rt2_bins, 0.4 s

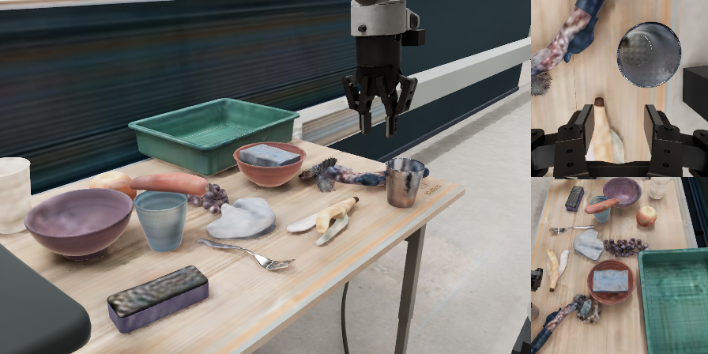R 376 -173 153, -11 1 -99, -99 9 11, 39. Camera 23 597 409, 57 -72 -40, -79 -62 0

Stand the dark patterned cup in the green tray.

0 125 110 122 128 129 128 150
